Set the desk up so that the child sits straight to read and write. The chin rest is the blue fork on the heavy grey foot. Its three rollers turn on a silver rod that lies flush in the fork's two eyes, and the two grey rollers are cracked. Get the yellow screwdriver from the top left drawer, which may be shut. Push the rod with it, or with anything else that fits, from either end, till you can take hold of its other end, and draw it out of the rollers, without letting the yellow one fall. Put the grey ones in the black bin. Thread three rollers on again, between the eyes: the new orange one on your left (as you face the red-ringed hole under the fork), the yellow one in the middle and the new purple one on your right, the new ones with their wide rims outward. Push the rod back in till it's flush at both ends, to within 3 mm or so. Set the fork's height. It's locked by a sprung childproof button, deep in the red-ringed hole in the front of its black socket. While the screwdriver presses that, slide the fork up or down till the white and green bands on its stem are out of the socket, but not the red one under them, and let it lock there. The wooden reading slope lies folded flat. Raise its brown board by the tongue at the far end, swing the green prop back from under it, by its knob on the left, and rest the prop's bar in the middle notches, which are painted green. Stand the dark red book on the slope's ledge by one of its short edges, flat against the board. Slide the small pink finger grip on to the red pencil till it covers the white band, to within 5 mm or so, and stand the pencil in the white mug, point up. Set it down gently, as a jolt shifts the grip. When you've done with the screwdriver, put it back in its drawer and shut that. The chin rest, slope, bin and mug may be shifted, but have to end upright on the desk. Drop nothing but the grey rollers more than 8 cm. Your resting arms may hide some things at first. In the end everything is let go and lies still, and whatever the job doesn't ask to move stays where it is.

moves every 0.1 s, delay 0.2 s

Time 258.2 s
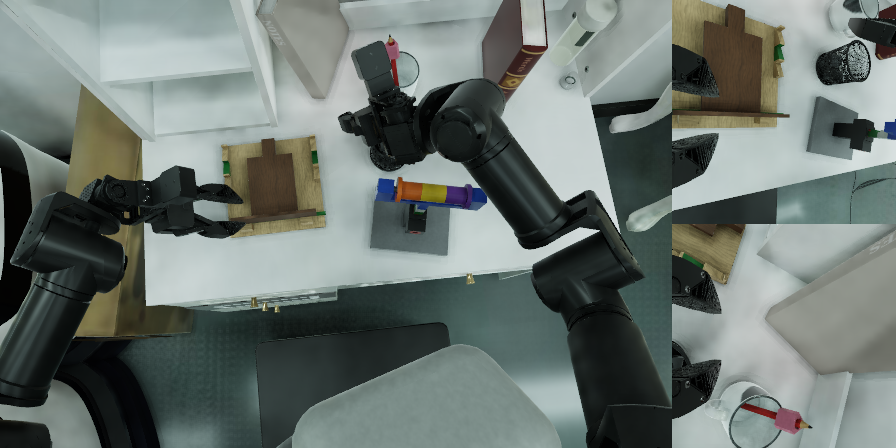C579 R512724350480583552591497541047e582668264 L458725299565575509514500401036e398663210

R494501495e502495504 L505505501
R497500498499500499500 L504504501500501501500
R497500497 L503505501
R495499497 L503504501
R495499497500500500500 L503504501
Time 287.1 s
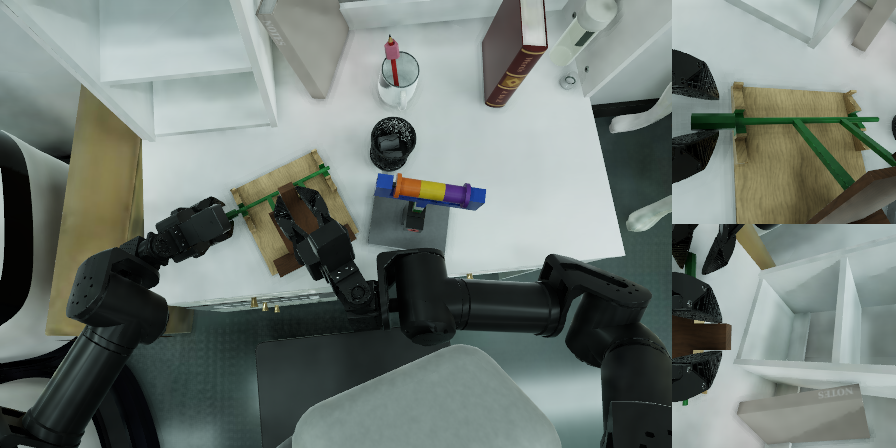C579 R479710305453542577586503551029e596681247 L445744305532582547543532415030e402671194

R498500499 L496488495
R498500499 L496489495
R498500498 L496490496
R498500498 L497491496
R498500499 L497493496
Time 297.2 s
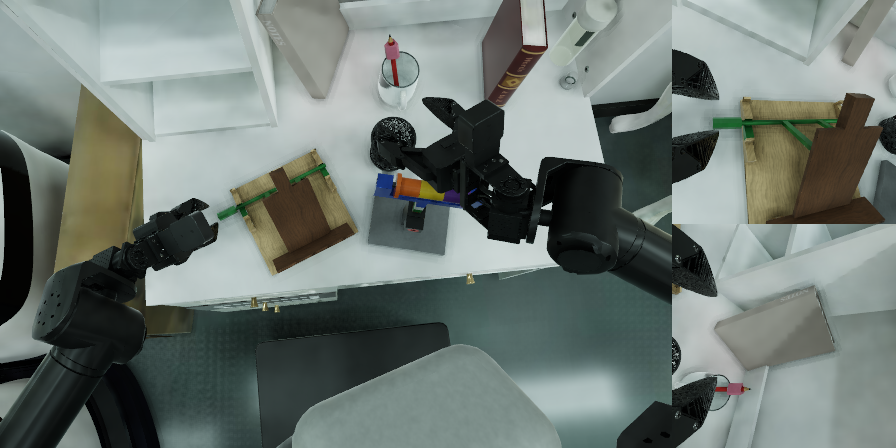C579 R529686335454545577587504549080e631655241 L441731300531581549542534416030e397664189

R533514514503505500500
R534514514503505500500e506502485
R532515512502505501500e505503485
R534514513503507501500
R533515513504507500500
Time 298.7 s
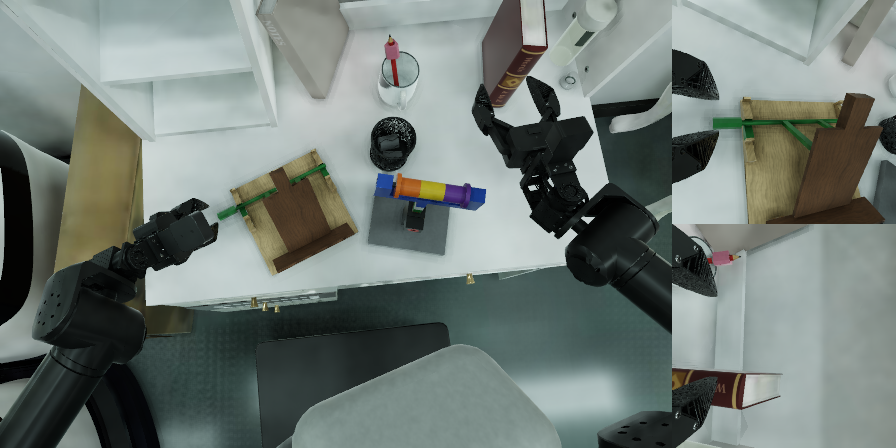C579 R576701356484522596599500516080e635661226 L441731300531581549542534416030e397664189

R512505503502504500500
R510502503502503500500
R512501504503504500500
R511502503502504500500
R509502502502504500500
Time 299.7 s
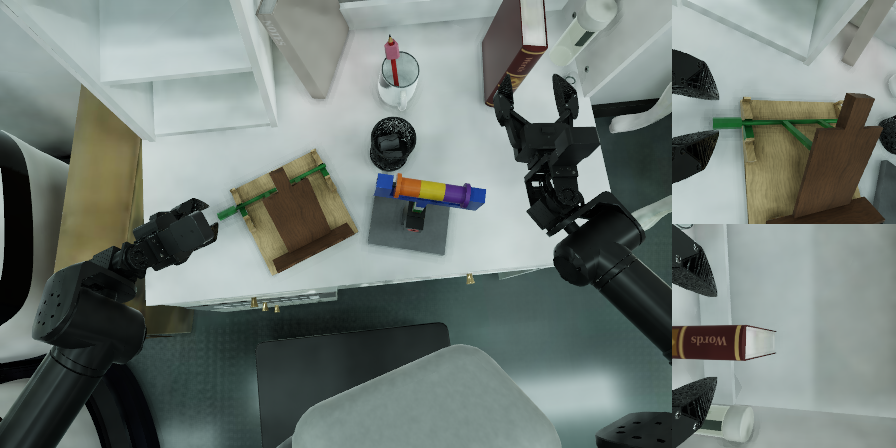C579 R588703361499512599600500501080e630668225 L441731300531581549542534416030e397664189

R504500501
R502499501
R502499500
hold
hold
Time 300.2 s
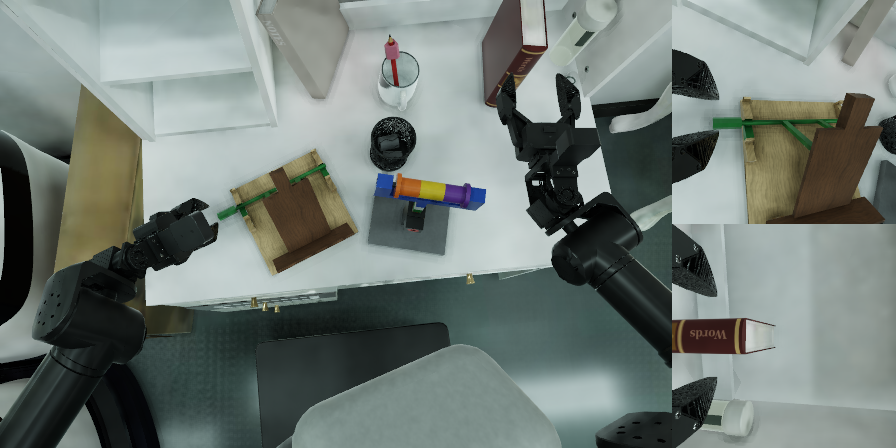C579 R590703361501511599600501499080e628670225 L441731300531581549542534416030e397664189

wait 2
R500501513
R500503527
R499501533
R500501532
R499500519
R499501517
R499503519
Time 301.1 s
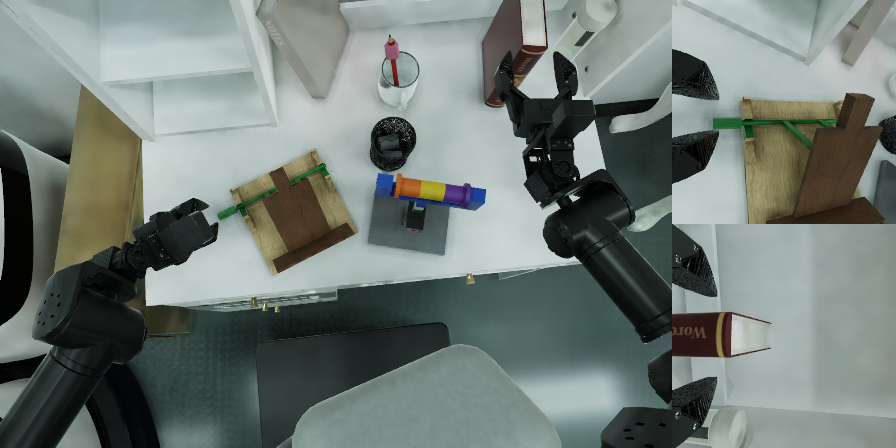C579 R591704374502510599600501498080e621673233 L441731300531581549542534416030e397664189

R499501519
R499500512e489505507
R499501510e490505505
R501501510
R501500510
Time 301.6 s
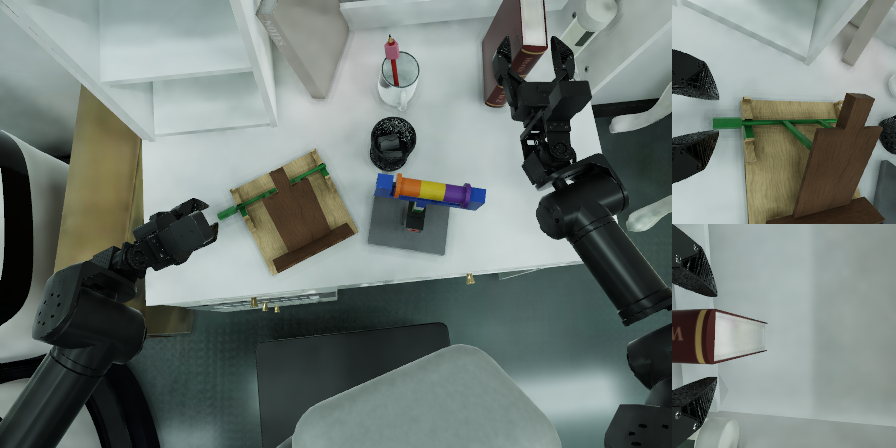C579 R590705381501511599600500499080e616675237 L441731300531581549542534416030e397664189

R499499509
R499499507
R499500506
R499500506
R498501506
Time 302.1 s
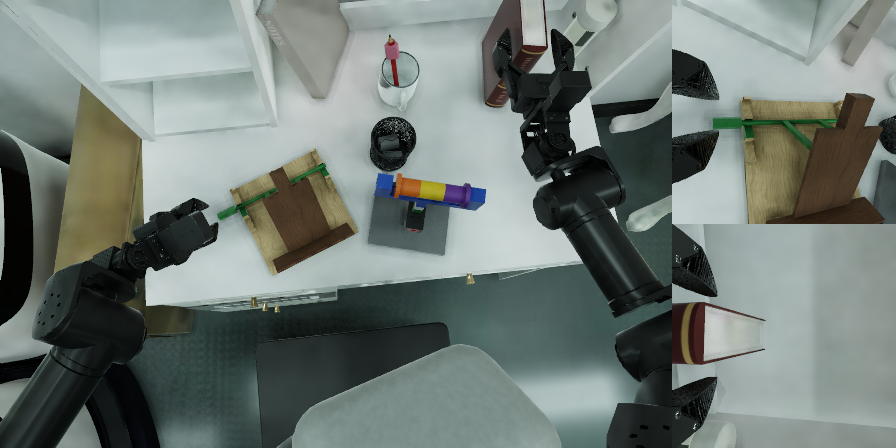C579 R591706385501511599600500499080e613675240 L441731300531581549542534416030e397664189

R498500505
R497500503
R498500501
R497500500
R497500500
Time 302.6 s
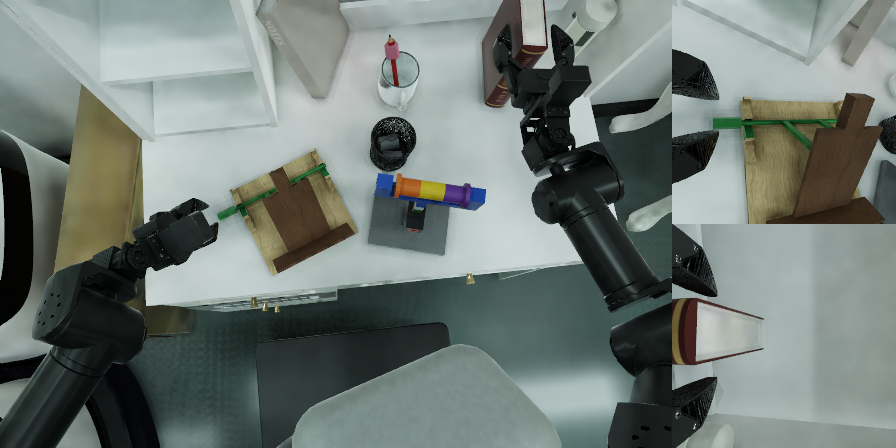C579 R591706387502511599600500498080e611675242 L441731300531581549542534416030e397664189

R498500500
R498500500
R498500500
R498500500
R498500500
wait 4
R500500500500501500460
R500500500500501500460
R498500500500500500460
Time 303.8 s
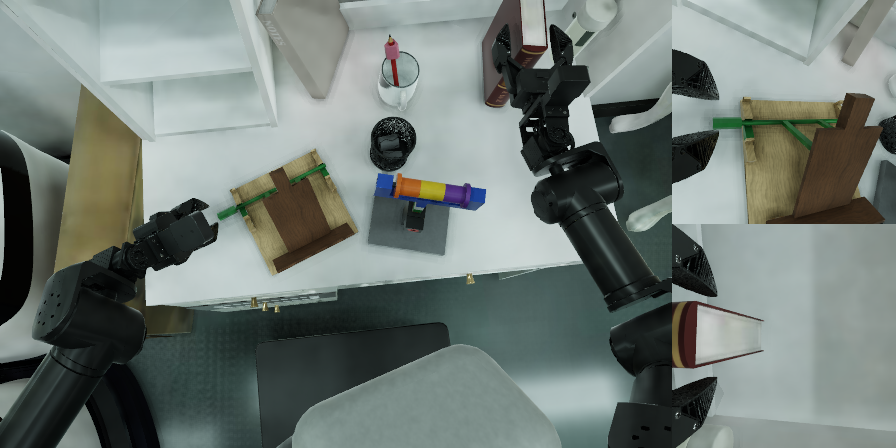C579 R591706387502511599600500498074e611675242 L441731300531581549542534416030e397664189

R499500500500500500460
R500501500500500500460
R500501500500500500460
R500500500500500500460
hold
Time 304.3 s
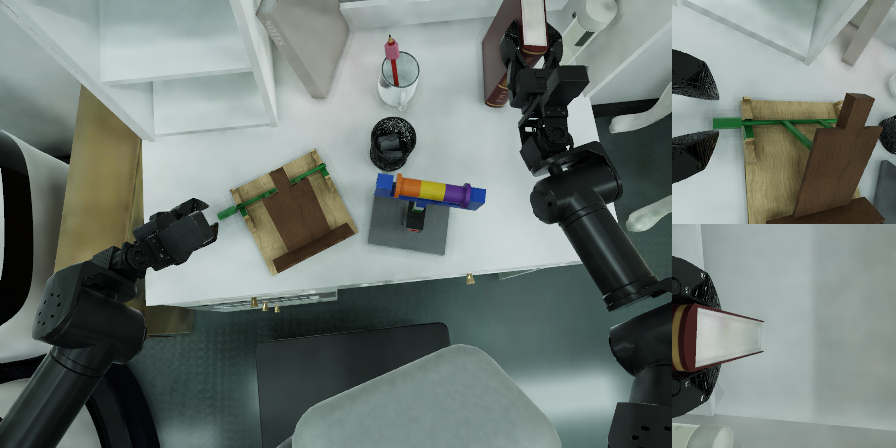C579 R590706387502511599600500498046e613675241 L441731300531581549542534416030e397664189

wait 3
R500487490
R499473480
R499469474
R497470473503499501490
R490471474499496504490
R483467476496494507490
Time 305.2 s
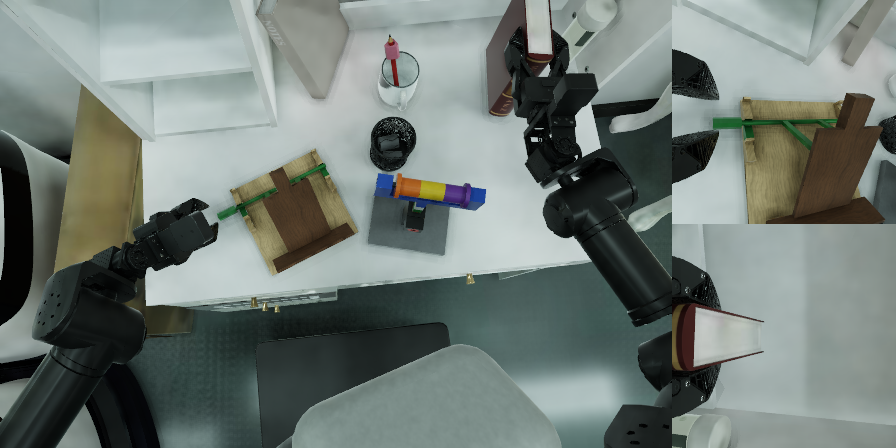C579 R590699378502512599600500498046e620672236 L441731300531581549542534416030e397664189

R476452484495492510490e520482490
R471448490494491512490e515483497
R471446493495491513490
R473449494495491512490
R476454495496492511490
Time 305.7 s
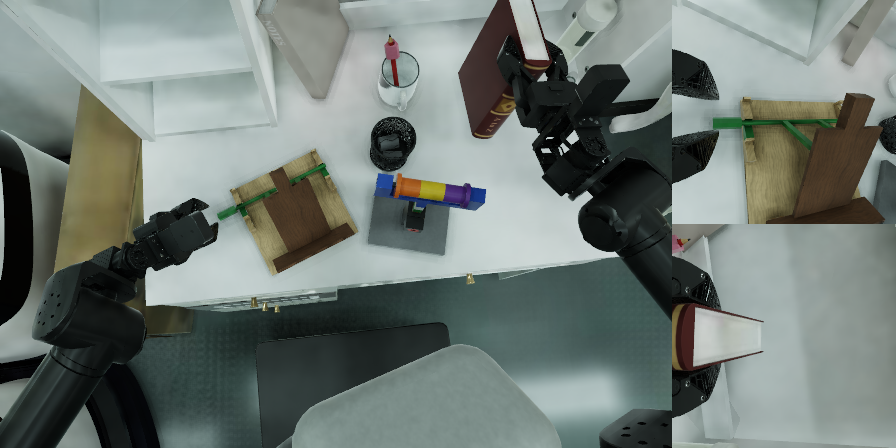C579 R578687367486527595598517510046e631664230 L441731300531581549542534416030e397664189

R478457496497493510490
R479461495497492510490
R478462495497492511490
R478464495497492511490e497499508
R477465495497492512490e495501509
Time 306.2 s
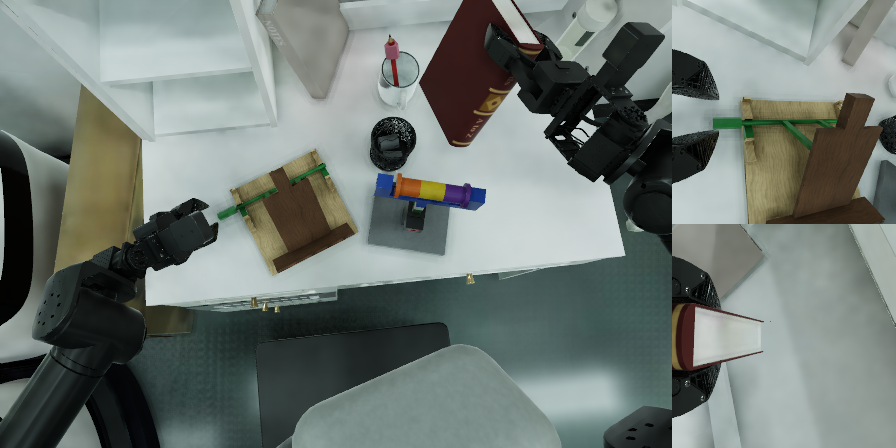C579 R563670361463535586589539522046e633657234 L441731300531581549542534416030e397664189

R476466494498492513490
R476468493498491513490
R474473492497490514490
R474474492497490514490
R472476491497490514490
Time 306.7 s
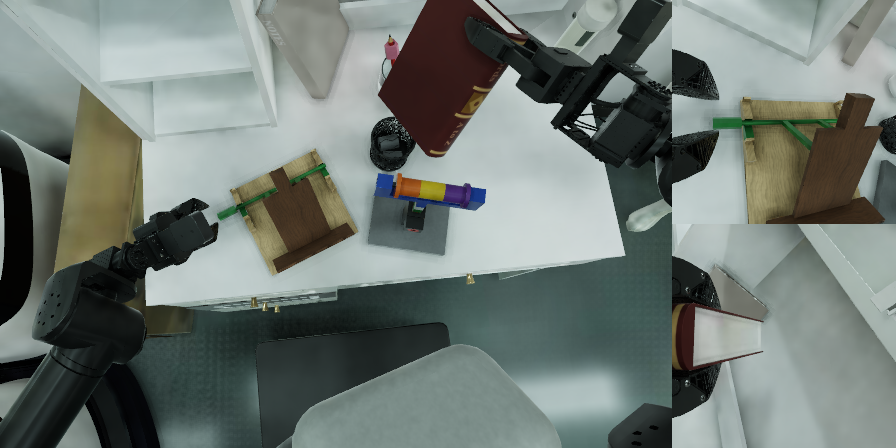C579 R549660355442533574574559532046e631657238 L441731300531581549542534416030e397664189

R471480489497490514490
R469485488498489514490
R470487488498488514490e486513509
R469490487498488514490
R470489487500488515490
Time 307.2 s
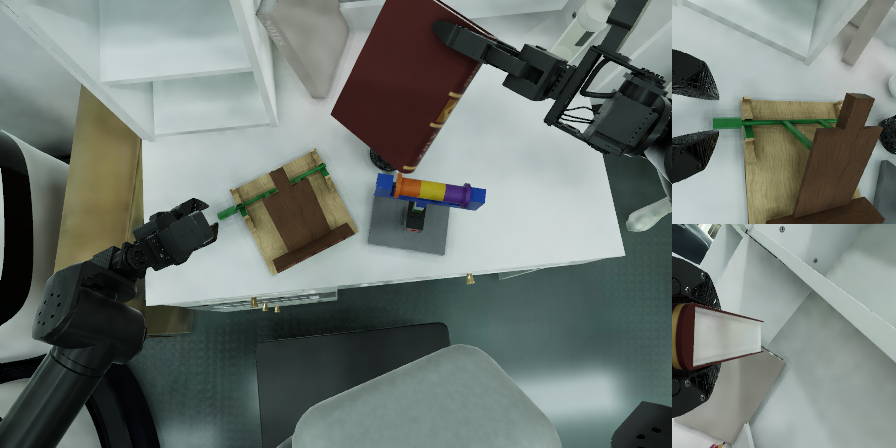C579 R533655348421523557551576540046e627660242 L441731300531581549542534416030e397664189

R471494487500488513490
R470500487500488511490
R470501487501488510490
R471501486502488510490
R472504486503489508490
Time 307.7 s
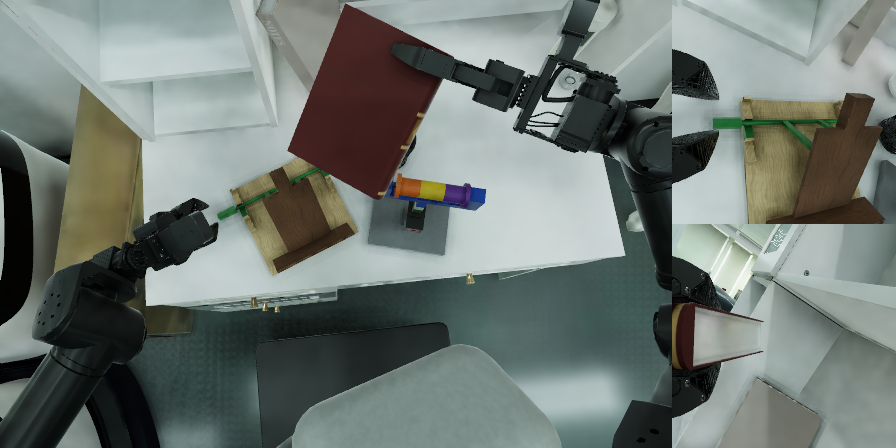C579 R517656339407506537525584548046e619665247 L441731300531581549542534416030e397664189

R472505486503489507490
R472506486503488506490
R473507487504488505490
R473509487505488503490
R473509487506488501490
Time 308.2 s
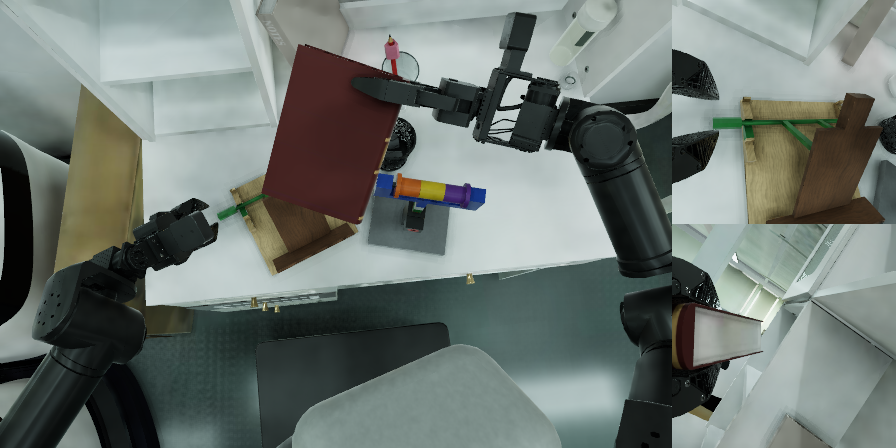C579 R505662332402496519507583555046e611668251 L441731300531581549542534416030e397664189

R473509487506488500490
R474510487506488499490e477496517
R474512486506488497490
R474511487507488496490
R475511487507488494490
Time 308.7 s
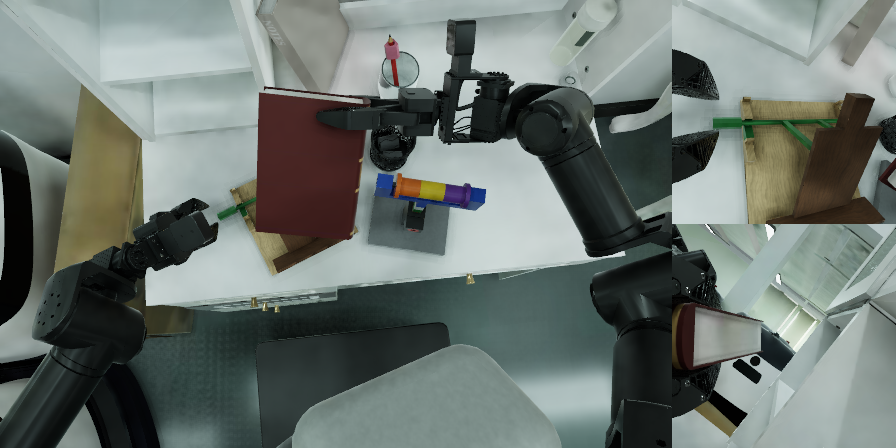C579 R492672324400499496496578563046e601666259 L441731300531581549542534416030e397664189

R474512487507488493490
R474512487506487491490
R474513487506487490490
R484503493504493495490
R489505496503495498490
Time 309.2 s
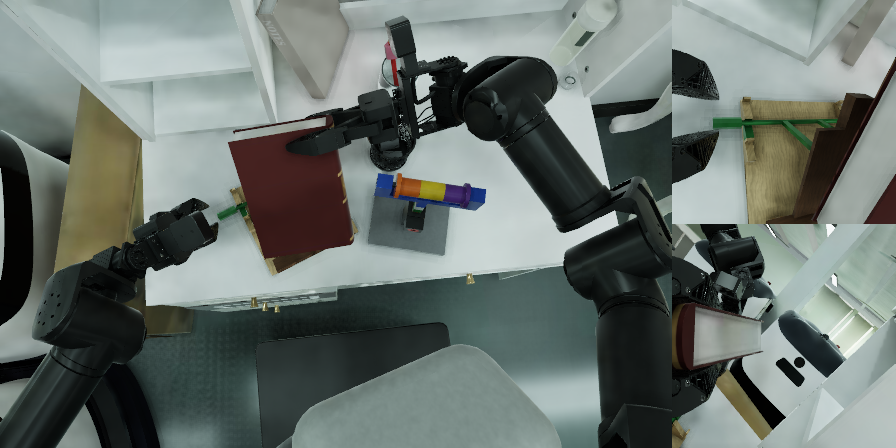C579 R480683316405516475493571570046e589660268 L441731300531581549542534416030e397664189

R490512496503494497490
R488512495502493497490
R492501497501496500490
R496501501
R498504502500499502490
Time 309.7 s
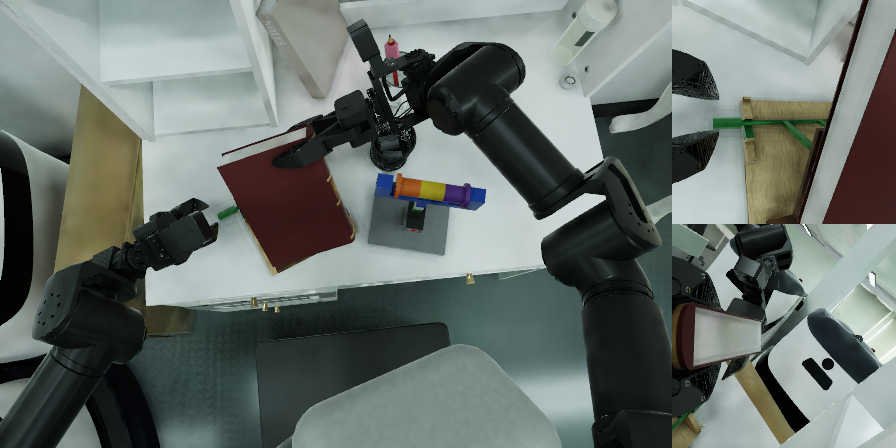C579 R474690313410525465491568573046e581656272 L441731300531581549542534416030e397664189

R498506500499498502490
R497504500
R497500501
R498499501500499502490
R498499500500498503490
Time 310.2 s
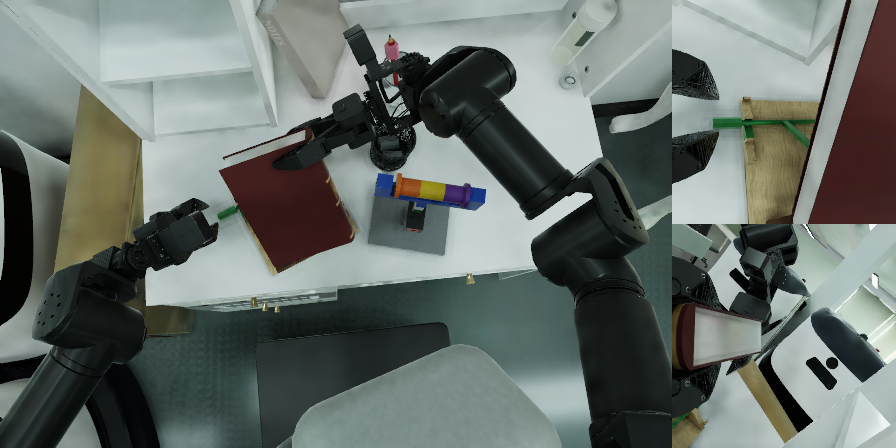C579 R474694314410524464490569572046e577656272 L441731300531581549542534416030e397664189

R498500500
R497500500
R497497500
R498495500
R498495500
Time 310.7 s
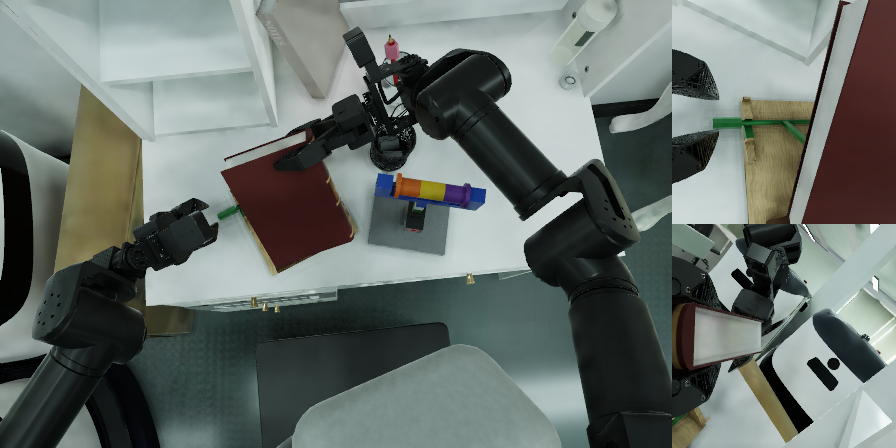C579 R474697314410524463488568572046e575656272 L441731300531581549542534416030e397664189

R498495500
R497494499
R498493499
R498493499
R498494500
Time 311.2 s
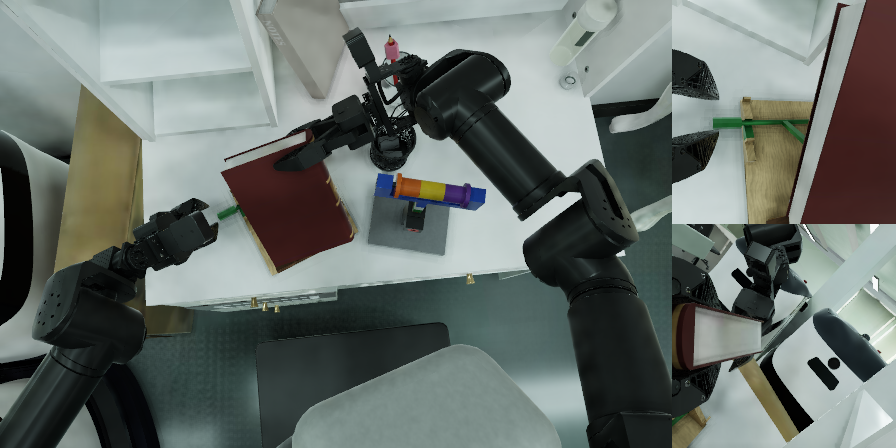C579 R474697314410523463488568572046e575656272 L441731300531581549542534416030e397664189

R498494501
R498494500
R498494500
R498494500
R499501499
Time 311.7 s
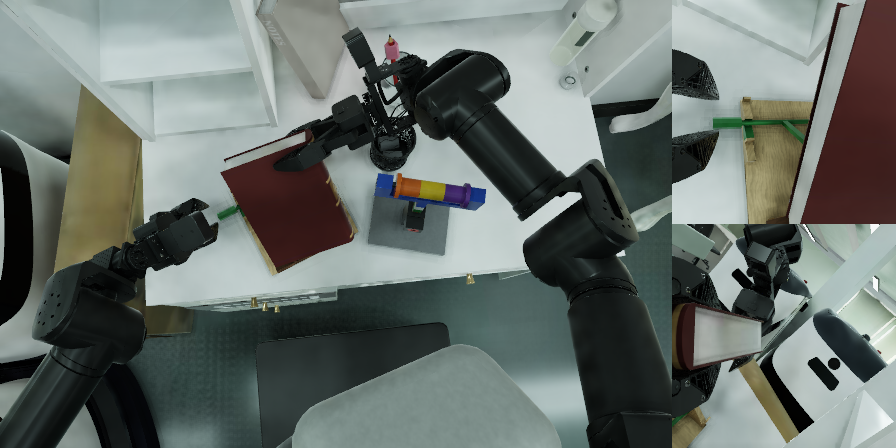C579 R474697314410523463488568572046e575657272 L441731300531581549542534416030e397664189

R498507498
R499510497
R498507497
R498501498
R498500498
R499500498
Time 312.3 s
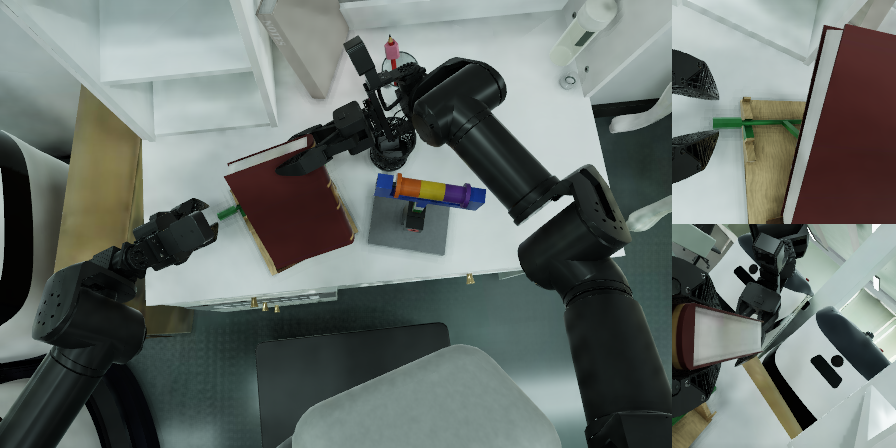C579 R474702314410524463488568572046e574658271 L441731300531581549542534416030e397664189

R499501497
R499502497
R499502498
R500503498
R500503498
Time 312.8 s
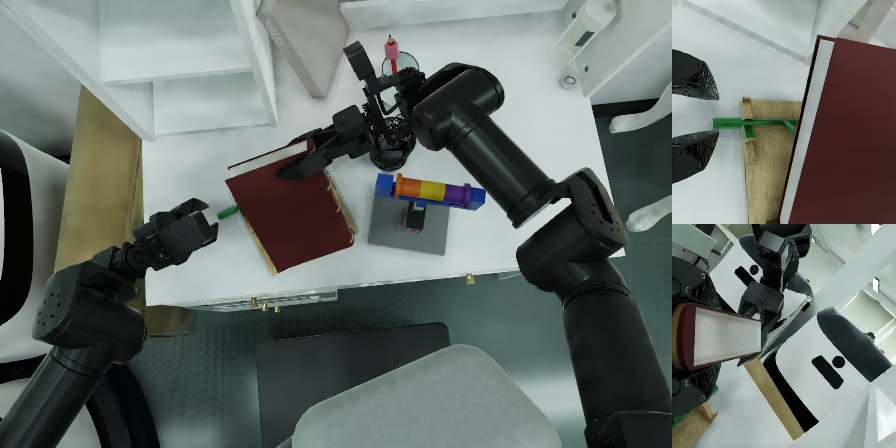C579 R474704313410522463487568572046e574659271 L441731300531581549542534416030e397664189

R500503499
R500503499
R500503499
R500503499
R500503499
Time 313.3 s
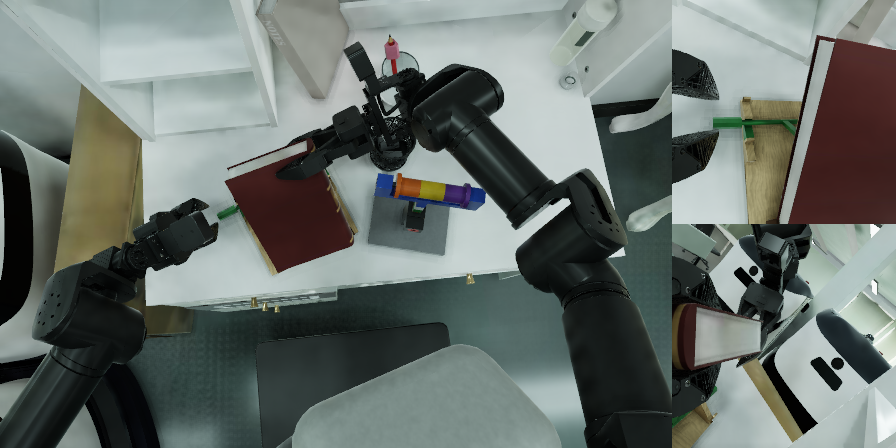C579 R474704313410522462486568572046e574659271 L441731300531581549542534416030e397664189

R500503499
R500503498
R501503498
R501503499500500500540
R500503499499500500540
R500502499499500500539
R499500499500500500522
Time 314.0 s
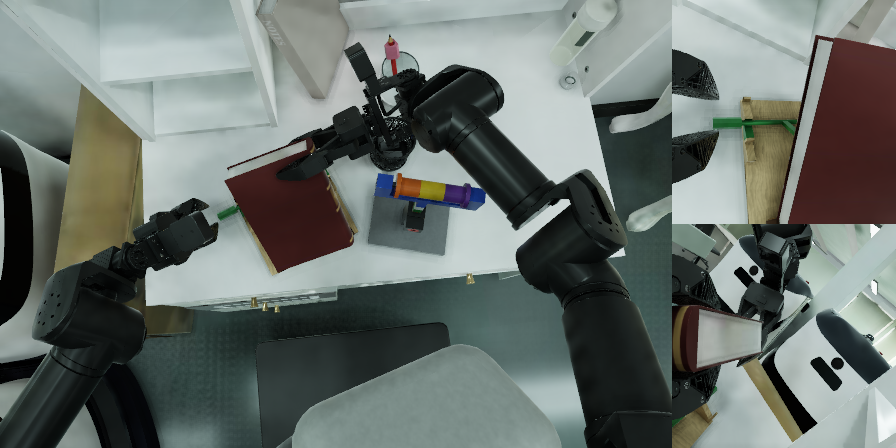C579 R474704313410522463486568572057e574660271 L441731300531581549542534416030e397664189

R500500500500500500508
hold
hold
hold
hold
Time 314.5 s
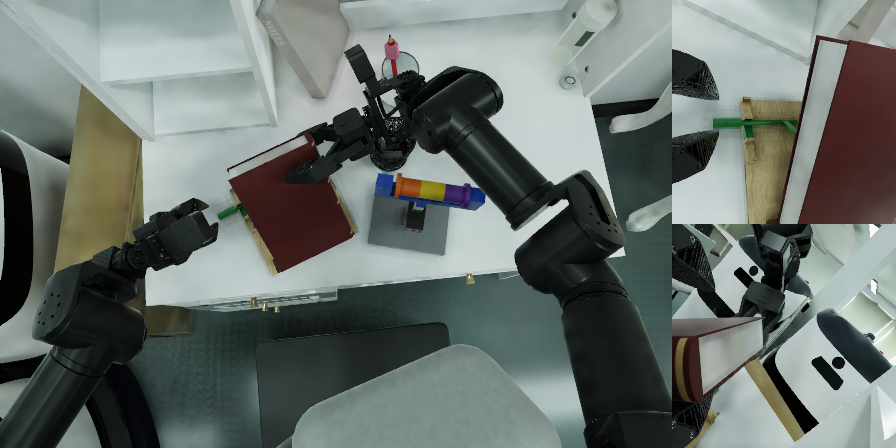C579 R474705312410522462487568572089e573660271 L441731300531581549542534416030e397664189

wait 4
R509499506
R519498512
R528496515
R532495515
R533494515
R532493514
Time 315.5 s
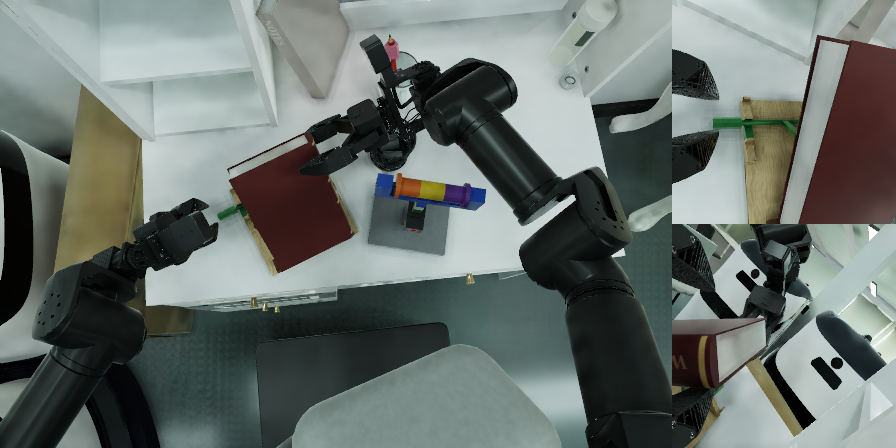C579 R482703316410521462486568571089e576658271 L441731300531581549542534416030e397664189

R529481498
R526469483
R523459472
R520457467
R512474479
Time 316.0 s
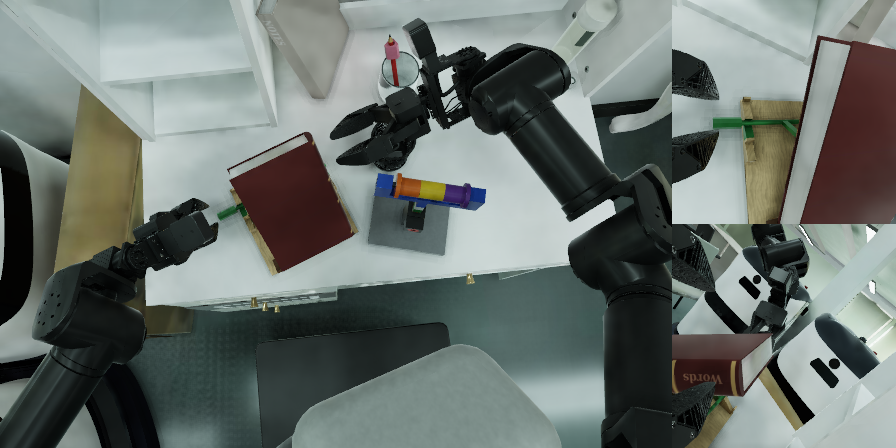C579 R498691314410522463487569571089e592655270 L441731300531581549542534416030e397664189

R505493494
R500502498
hold
hold
hold
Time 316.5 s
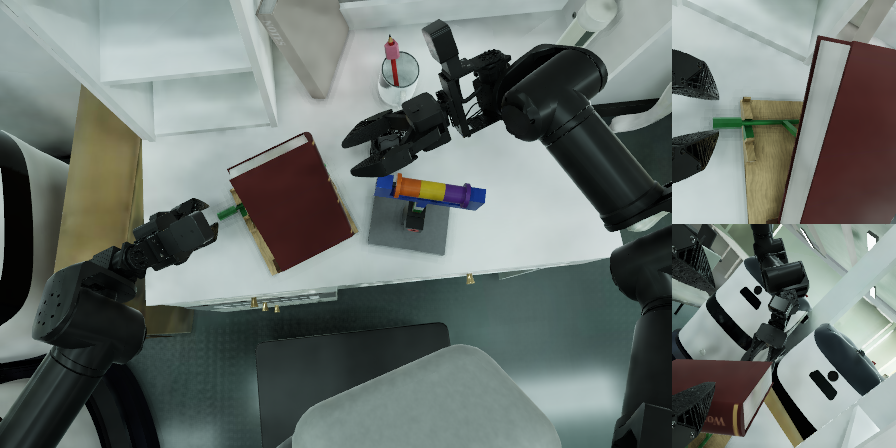C579 R501684309410522462486568572089e603655267 L441731300531581549542534416030e397664189

hold
hold
hold
hold
hold
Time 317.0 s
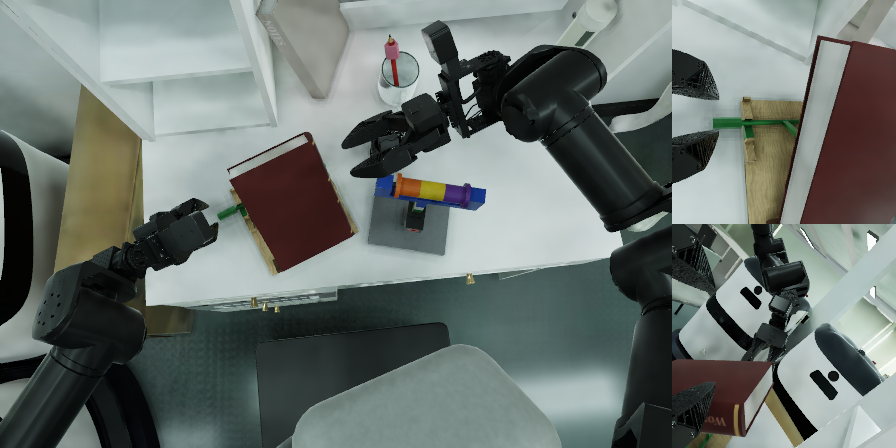C579 R501685309410522462486568572089e603655266 L441731300531581549542534416030e397664189

hold
hold
hold
hold
hold
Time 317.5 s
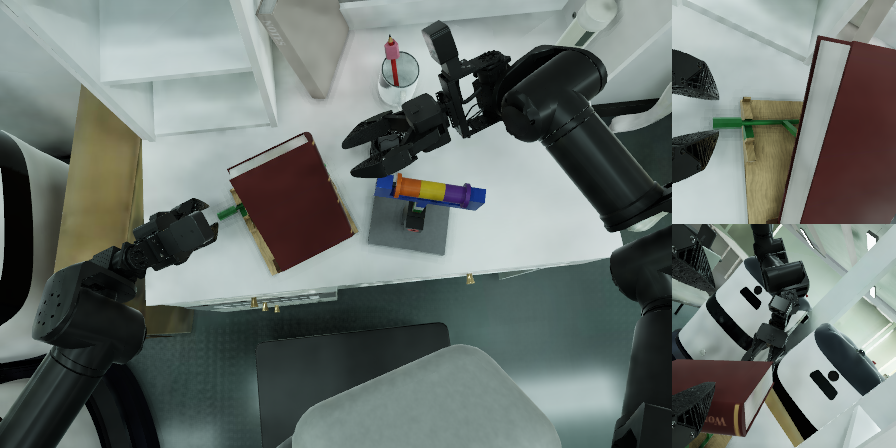C579 R501685309410522462486568572089e603655266 L441731300531581549542534416030e397664189

done
